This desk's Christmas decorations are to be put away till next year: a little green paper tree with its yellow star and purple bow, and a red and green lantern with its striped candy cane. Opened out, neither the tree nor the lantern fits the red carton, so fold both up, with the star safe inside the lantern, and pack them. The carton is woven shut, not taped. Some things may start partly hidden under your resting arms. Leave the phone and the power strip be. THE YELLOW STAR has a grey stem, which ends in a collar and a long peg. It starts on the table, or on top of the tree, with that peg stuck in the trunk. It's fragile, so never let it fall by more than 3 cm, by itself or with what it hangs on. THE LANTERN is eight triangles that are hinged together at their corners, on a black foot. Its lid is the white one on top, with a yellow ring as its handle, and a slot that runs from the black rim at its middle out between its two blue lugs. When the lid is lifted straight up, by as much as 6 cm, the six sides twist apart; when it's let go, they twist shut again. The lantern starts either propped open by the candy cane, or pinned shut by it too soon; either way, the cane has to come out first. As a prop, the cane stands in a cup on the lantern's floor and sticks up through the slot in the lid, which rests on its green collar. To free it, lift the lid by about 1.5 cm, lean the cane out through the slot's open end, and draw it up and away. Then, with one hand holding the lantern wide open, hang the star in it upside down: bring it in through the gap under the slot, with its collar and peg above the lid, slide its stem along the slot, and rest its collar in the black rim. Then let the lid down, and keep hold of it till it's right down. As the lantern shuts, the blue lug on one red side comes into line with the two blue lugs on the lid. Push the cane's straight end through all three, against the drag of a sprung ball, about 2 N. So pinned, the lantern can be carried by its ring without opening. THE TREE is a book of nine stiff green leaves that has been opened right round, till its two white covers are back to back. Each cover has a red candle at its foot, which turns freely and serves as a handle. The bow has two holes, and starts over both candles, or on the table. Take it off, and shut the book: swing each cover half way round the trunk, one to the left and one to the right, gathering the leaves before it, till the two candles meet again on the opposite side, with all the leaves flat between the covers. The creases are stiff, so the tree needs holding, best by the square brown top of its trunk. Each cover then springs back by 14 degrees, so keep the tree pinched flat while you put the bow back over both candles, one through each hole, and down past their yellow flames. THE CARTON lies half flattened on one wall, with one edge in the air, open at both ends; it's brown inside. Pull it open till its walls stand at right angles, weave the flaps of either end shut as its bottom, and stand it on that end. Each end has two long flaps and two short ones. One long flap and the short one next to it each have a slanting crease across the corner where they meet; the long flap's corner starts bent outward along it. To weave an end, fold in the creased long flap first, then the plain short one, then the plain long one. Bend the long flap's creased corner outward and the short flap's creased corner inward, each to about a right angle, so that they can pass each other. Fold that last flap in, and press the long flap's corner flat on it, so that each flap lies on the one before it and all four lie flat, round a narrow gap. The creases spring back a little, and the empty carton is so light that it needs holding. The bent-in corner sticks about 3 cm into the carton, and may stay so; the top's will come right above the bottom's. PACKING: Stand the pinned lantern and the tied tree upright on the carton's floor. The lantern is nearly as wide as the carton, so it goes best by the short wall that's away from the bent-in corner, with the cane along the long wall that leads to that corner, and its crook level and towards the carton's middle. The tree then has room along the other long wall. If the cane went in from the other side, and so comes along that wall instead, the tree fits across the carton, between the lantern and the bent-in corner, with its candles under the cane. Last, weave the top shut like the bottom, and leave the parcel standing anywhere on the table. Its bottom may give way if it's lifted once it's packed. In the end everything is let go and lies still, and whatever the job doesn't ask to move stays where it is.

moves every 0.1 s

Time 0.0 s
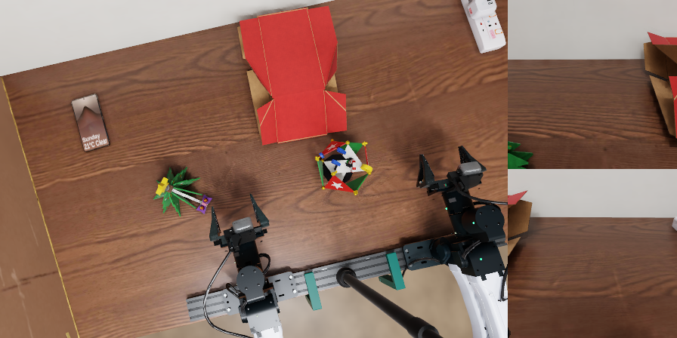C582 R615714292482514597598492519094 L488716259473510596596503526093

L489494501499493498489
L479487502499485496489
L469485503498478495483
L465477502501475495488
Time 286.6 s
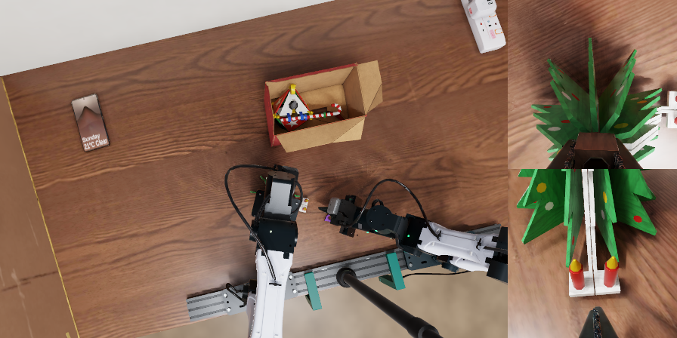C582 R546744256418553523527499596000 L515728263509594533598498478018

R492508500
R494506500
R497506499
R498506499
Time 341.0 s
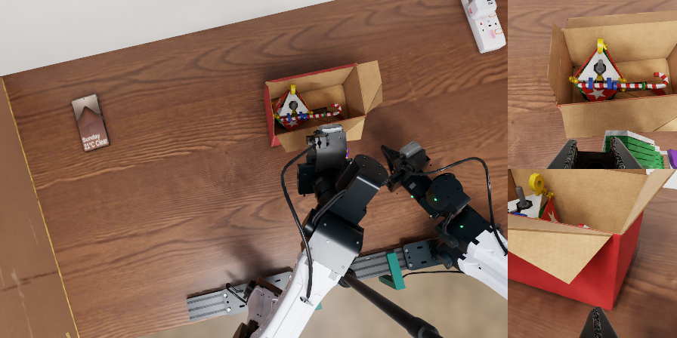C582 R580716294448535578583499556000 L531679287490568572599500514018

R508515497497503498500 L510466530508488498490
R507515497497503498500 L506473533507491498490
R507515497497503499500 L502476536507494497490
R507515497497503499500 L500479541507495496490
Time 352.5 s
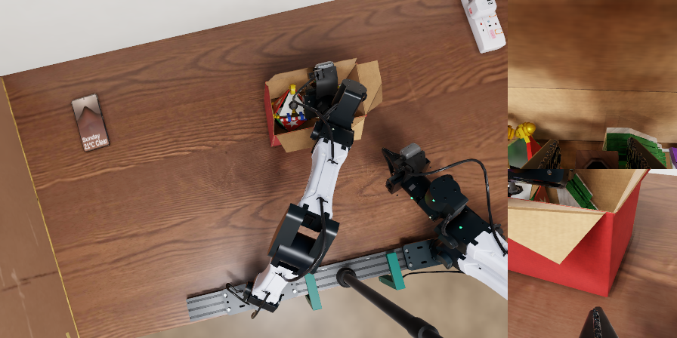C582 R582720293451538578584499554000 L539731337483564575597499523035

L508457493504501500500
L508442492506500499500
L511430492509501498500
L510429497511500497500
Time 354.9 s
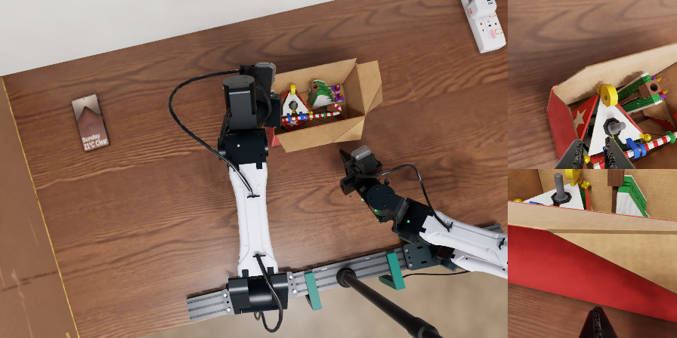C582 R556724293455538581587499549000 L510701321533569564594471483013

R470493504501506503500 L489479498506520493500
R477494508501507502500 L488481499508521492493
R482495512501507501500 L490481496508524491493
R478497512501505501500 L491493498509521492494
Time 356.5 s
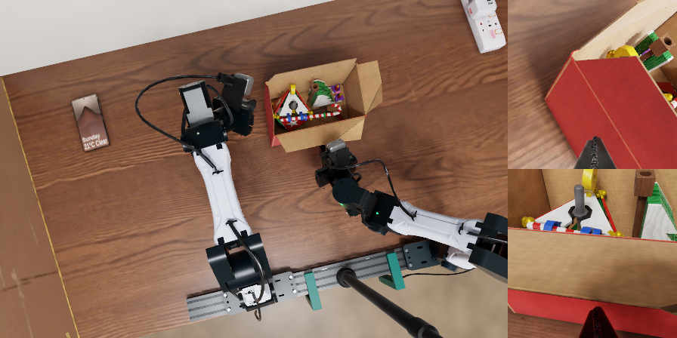C582 R543726298462539584591499541000 L500715319557563552582459459000

R493495500 L509501500503503498500
R493494500 L509498499503503498500
R493494500 L509495500503503498500
R493495500 L509493500503503498500
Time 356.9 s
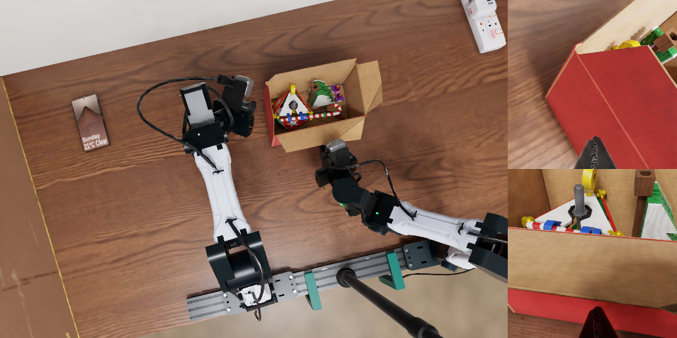C582 R543726298462539584591499541000 L500717319558563552582459459000

R493494501 L508492500503503498500
R493494500 L508492500503503498500
R493494500 L509492500503503498500
R493494500 L508492500503503498500
R493494500 L508492500503503498500
R493494500 L508492500503503498500
R494495501 L508492500503503498500
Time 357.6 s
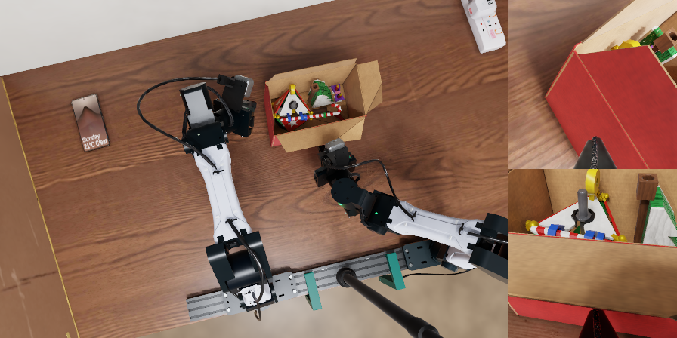C582 R542725298462538584591500541000 L501717319558563552582459459000

R496498500 L508492500503503498500
L508492500503503499500
L506493500503502499500
L503494500
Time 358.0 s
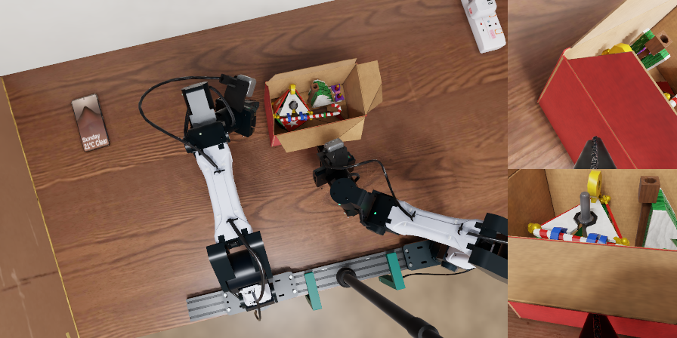C582 R542725298462538584591500541000 L502717319560562552580458457000

L502495500
L501495500
L501495499
L501495499
L501495499
L501495499
L501495499
L501495499
L501495500
L501495500
L501495500
L501495499
R504487506501502501500 L501495499
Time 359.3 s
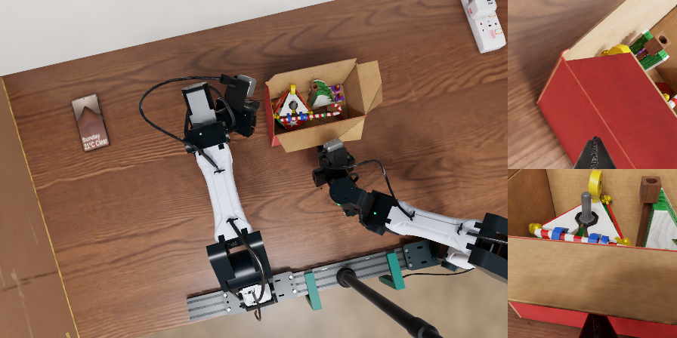C582 R541725298462538584591499541000 L502717319560561552580458457000

R507473513502504503500 L501495499
R507472512502504504500 L501495500
R502467512502501506500 L501494500
R499469511501499505500 L501495500
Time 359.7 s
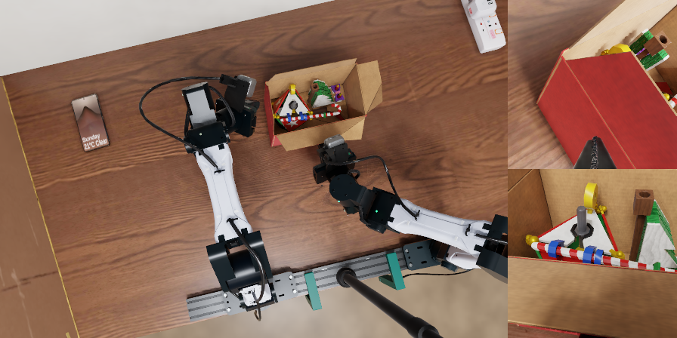C582 R541721300464539585592499540000 L502717319560561552580458457000

R497476515500499503500 L501494500
R495481517500498502500 L501495500
R498474517501498503500 L500495500
R501467515502498504500 L500495500
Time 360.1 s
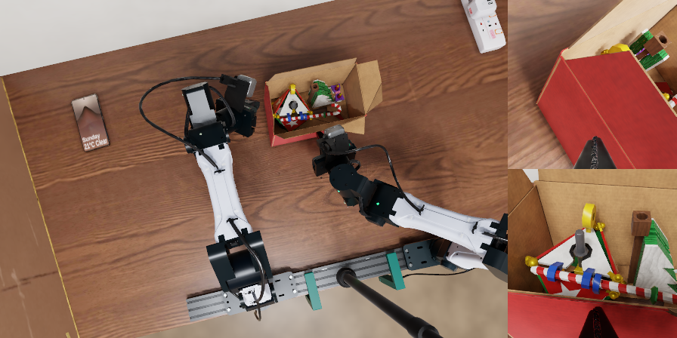C582 R540717303464540584592500539000 L502717319560561552580458457000

R506464511502498504500 L501495499
R511461507502499505500 L500495500
R507471514495500507500 L500495500
R500485522487501507500 L500494500
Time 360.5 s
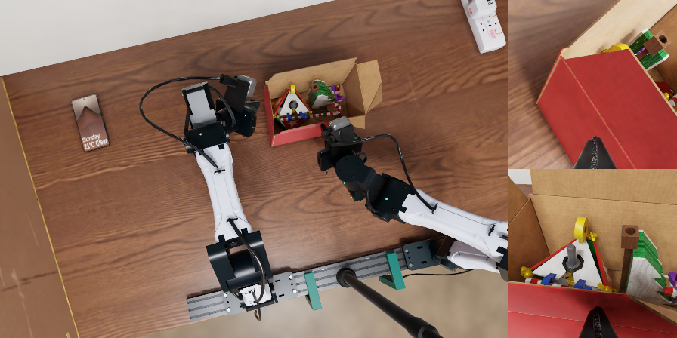C582 R542712307464544582592501539000 L502717319560561552580458457000

R496495526482502511500 L501494500
R493501526479502513500 L500494500
R493509521477502514500 L500494500
R493512519477502514500 L500494500
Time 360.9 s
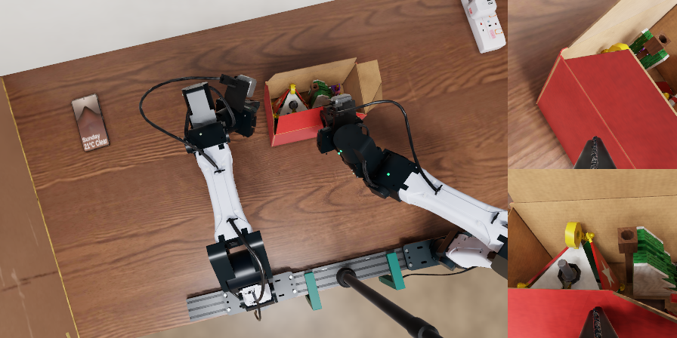C582 R542713315464558573593516533000 L502717319560561552580458457000

R494515515476502514500 L500494500
R494517512476502514500 L500494500
R492518505476501514500 L500494500
R490520499475501513500 L500495500
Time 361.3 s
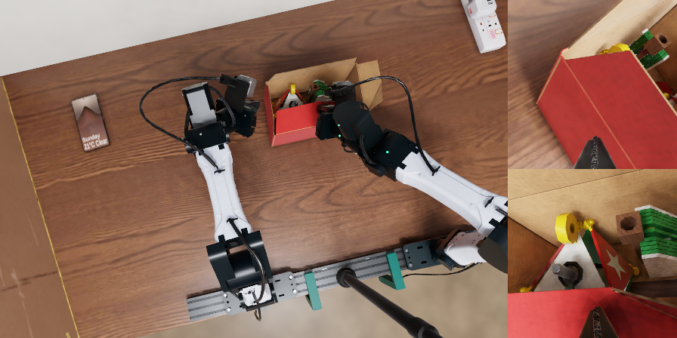C582 R541717319461570559592532523000 L502717319560561552580458457000

R493521494481500510500 L510493500501501502500
R497522492486500507500 L520492501
R500518492491499504500 L526486506498496504500
R502516494493499502500 L524483510496490505500
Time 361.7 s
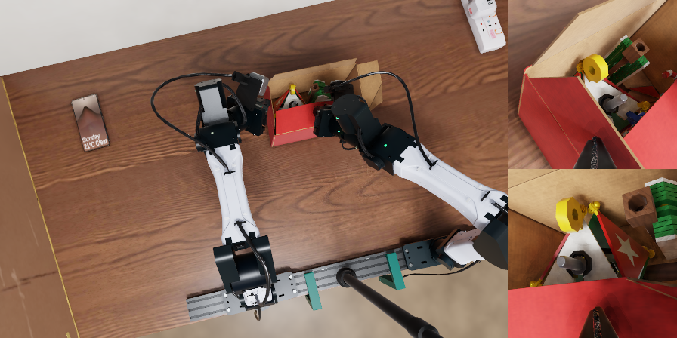C582 R539719318457573552590540518000 L510714319561562550579459455000

R504516495495499501500 L519498510489485505500
R505515496495499500500 L516510510485482505500
R506516496496499500500 L512520510483480506500
R505515497496499499500 L509528508481479506500
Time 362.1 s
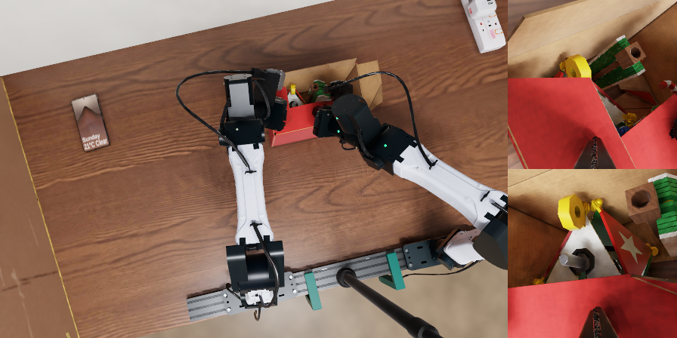C582 R538719318456573552589541517000 L518716320552571548586458470000

R506516497496499499500 L502537506484482505500
R506515497496499499500 L496546504487486504500
R506514497496499499500 L493542503490491503500
R506514497496499499500 L492539499490493503500
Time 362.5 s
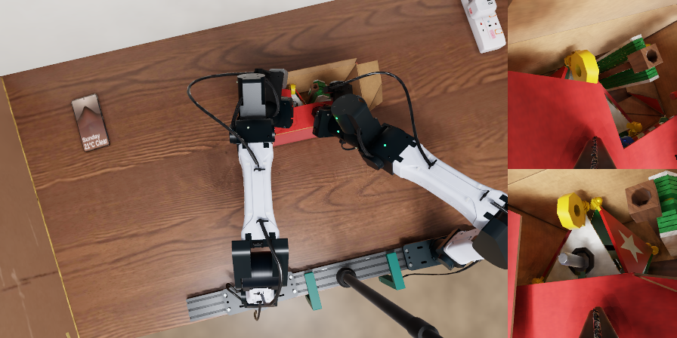C582 R538720318456574551589541517000 L520720321546574549588457481000

R506514497497499499500 L494518500497499501500
R506513497497499499500 L496500501503504499500
R507513497497499499500 L496496501504505498500
R506513497497499499500 L499482501509509496500
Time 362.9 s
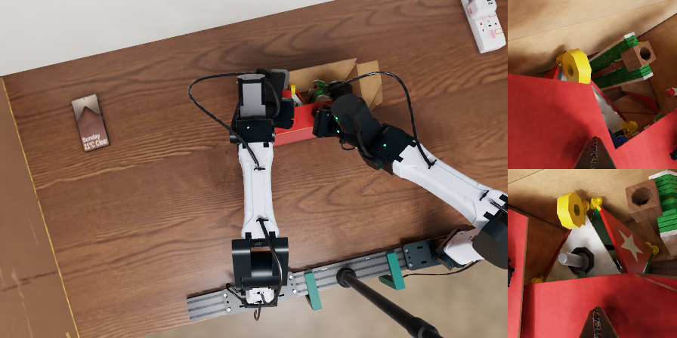C582 R538720318456574551589541517000 L522720321550572548586455477000

R507514497496499499500 L498468502514511495500
R506513497496499499500 L496468503513509496500
R506513497497499499500 L488467506517511495500
R507513497497499499500 L481469511520512494500
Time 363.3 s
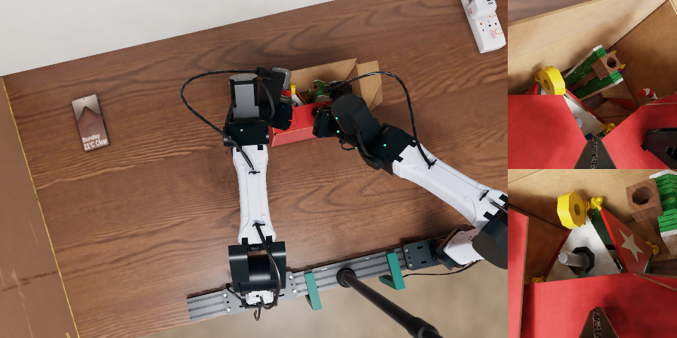C582 R538720318456574551589541517000 L521713321559563550580454463000

R507513497497499499500 L468473515523514492500
R507513497497499499500 L461478516524515492500
R507513497497499499500 L462489515522517492500
R507513497497499499500 L466503512519518491500
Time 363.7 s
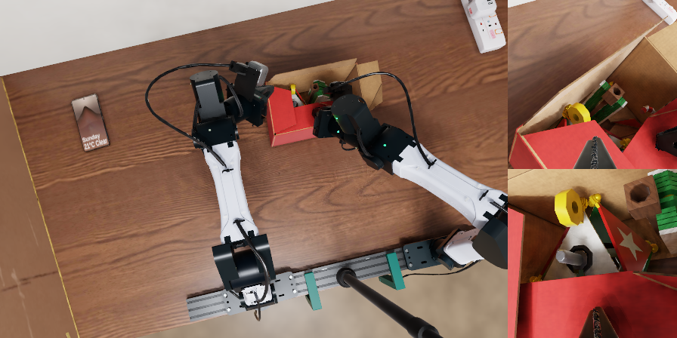C582 R539721317456574551589541517000 L511705325569547555573458445000

R506511498 L470509513518518491500
R505509497 L471507516519518492500
R505508498 L482507527515513496500
R505508498 L492508538512509499500
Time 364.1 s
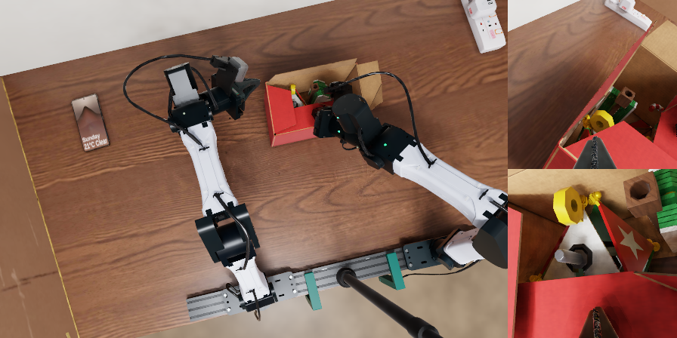C582 R539721317454574550589543518000 L503707330581534549559461429000

R505508498 L500512542506506501500
R505508498 L501514531502503501500
R505508498 L509514526502502501500
R505508498 L514510525502501501500
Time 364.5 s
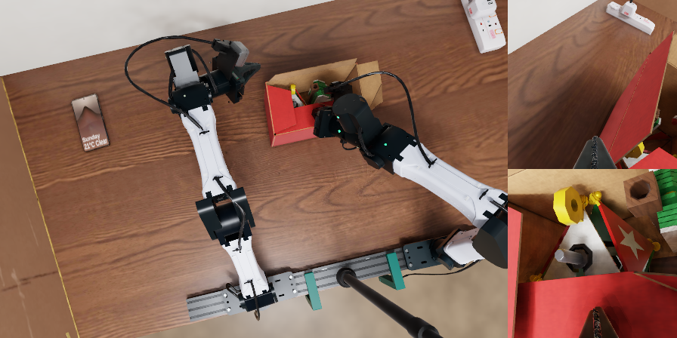C582 R539721317454574549588543518000 L503707341582531547556469423000

R505508498 L510508521
R505508498 L513514515497499499500
R505508498 L513520511495498499500
R505508498 L514524508492497499500
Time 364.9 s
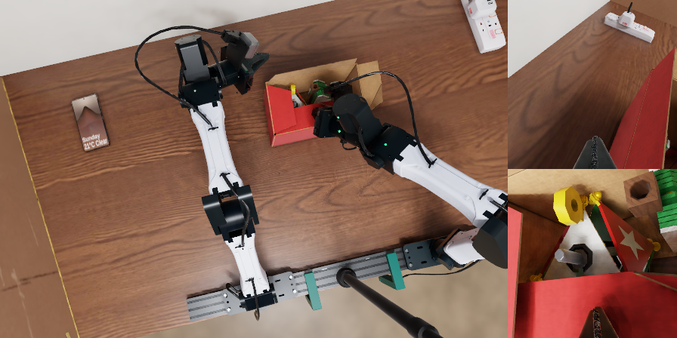C582 R539721317454574549588543518000 L509706346583529547554473421000

R505508498 L510525504490497499500
R505508498 L508518505493497500500
R505508498 L505512506495497501500
R505508498 L505513506495497501500
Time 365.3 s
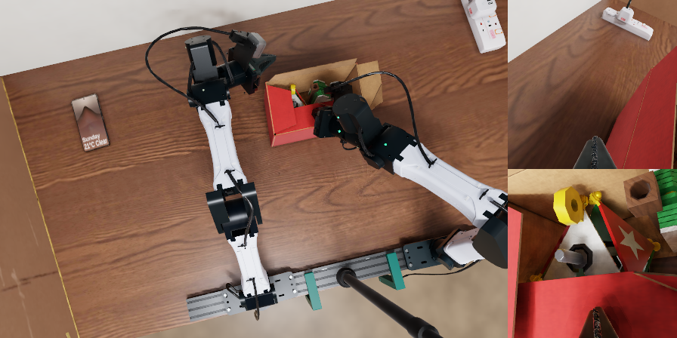C582 R539721317454574549588543518000 L512709346584530546554469422000

R505508498 L506512506496497501500
R505508498 L506512506496497501500
R505508498 L506514505495497500500
R505508498 L505511505496497501500
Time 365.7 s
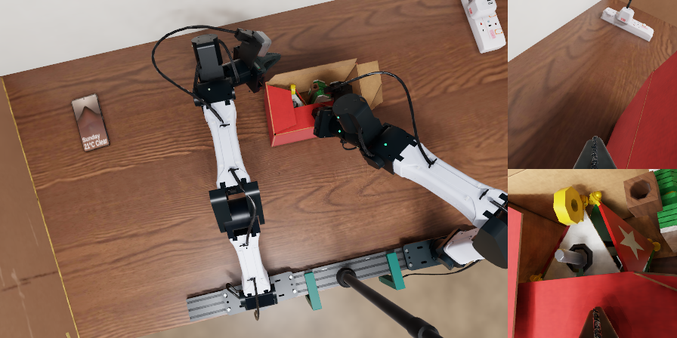C582 R539721317454574549588543518000 L515710348584530546554468422000

R505508498 L502511504496497501500
R505508498 L500509503497498501500
R505508498 L498509503497498501500
R505508498 L497509503497498501500
R505508498 L497509503497498501500
R505508498 L497508503497498501500
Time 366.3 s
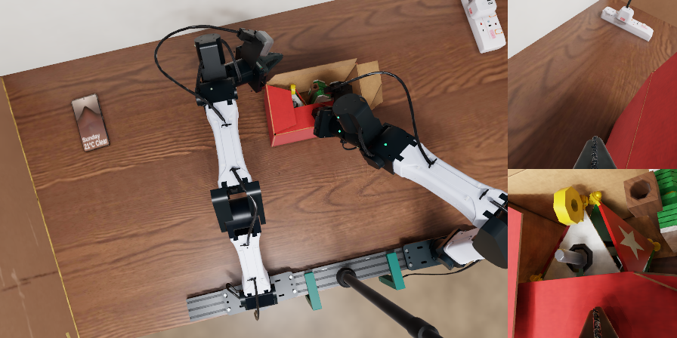C582 R539721317454574549588543518000 L516710348584530546554468422000

R505508498 L497508503498498501500
R505508498 L497508504498498501500
R505508498 L497508504498498501500
R505508498 L497508504498498501500
R505508498 L497508504498498501500
R505508498 L497508504498498501500
R505508498 L497508503498498501500
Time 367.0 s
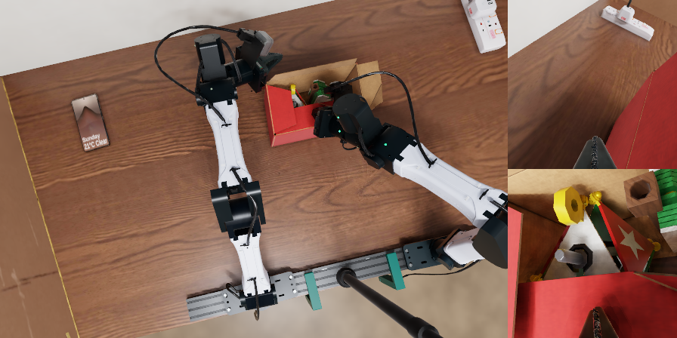C582 R539721317454574549588543518000 L516710348583530546555467423000

R505508498 L498507503
R505508498 L498507503
R505508498 L498506502
R505508498 L499506502
R505508498 L499506502
R505508498 L499506502
R505508498 L499506502
R505508498 L499506502
R505508498 L499505502
R505508498 L499505502
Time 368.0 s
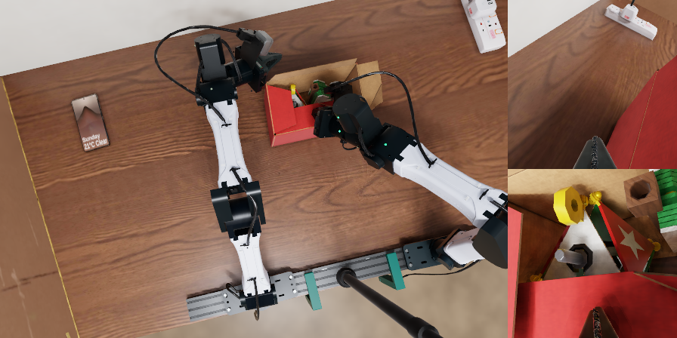C582 R539721317454574549588543518000 L516711348583531547556467424000

R505508498 L499505501
R505508498 L499504501
R505508498 L499504501
R505508498 L499504501
R505508498 L501505494498498500500
R505508498 L502506486497497501500
R505508498 L504504476488493501500
R505508498 L506487472486490502500
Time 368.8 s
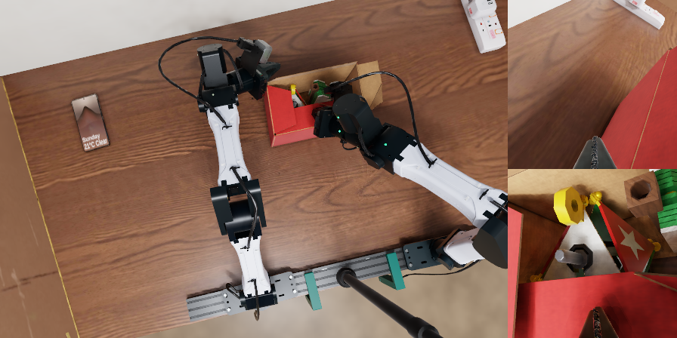C582 R539721317454574549588543518000 L515719345580536548560460430000

R505508498 L507474473489488503500
R505508498 L511477473490489502500
R505507498 L512489474488489502500
R504507498 L512499474486488502500
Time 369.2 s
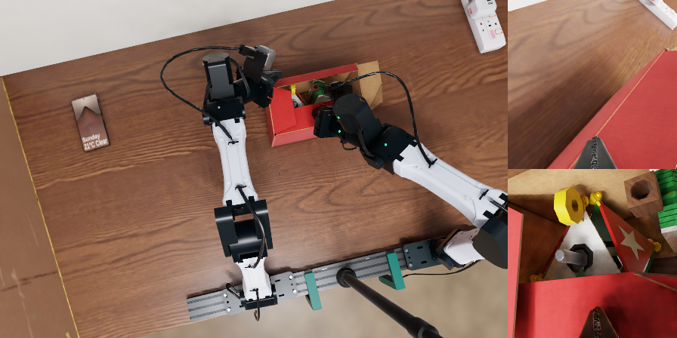C582 R539721317454574549588543518000 L516715338573544552568456442000

R505508498 L511507474483487502500
R505507498 L510510473481486502500
R505507498 L508511477481485502500
R505508498 L505513479481484503500
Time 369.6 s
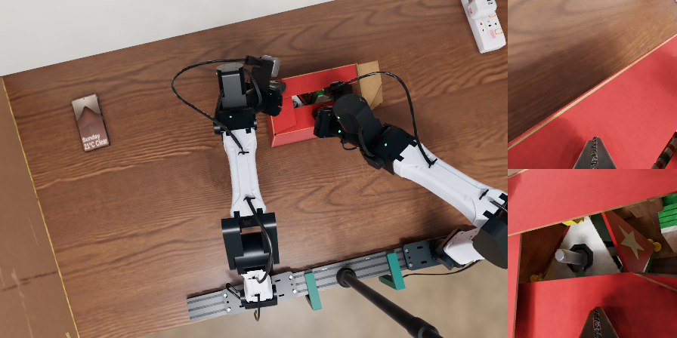C582 R539721317454574549588543518000 L519719331564556552576448462000

R505507498 L503522483480485503500
R505507498 L501531485479486503500
R505508498 L500533489485490502500
R505508498 L499533492491493502500
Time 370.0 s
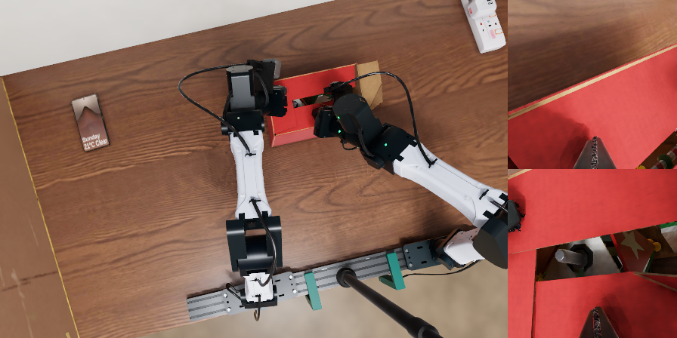C582 R539721317454574549588543518000 L520722330558562552580445477000

R510493497 L499530492493496502500
R516480496 L499528490492497502500
R519465496 L499528489492498503500
R512462500 L499528489492498503500
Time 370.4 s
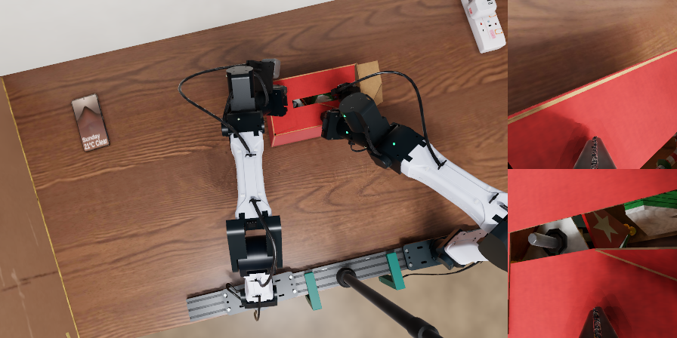C582 R545721315459579545591539514000 L520723331558561553580444477000

R509446504507496503514 L499505490495498503500
R508427506510492505507 L499481491497498504500
R503429507511492507506 L499481492497498504500
R496443508512486505500 L501487482498498504500
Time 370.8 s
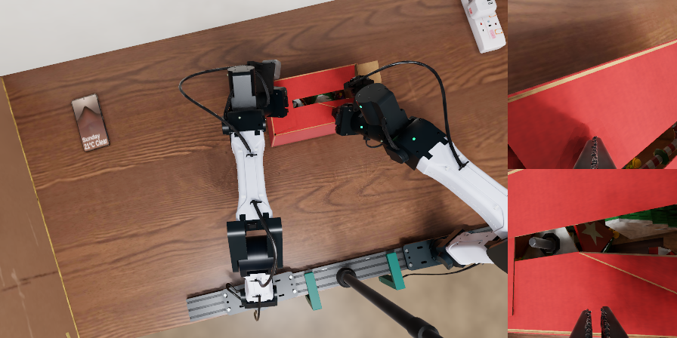C582 R550712316459579545591537518008 L520722328557566550581444482000

R495468504510480500500 L503492471498498504500
R495479503507483499500 L503493471498498503500
R495477503508481498508 L505491470499498503500
R495475503509478498508 L505491468501497503500
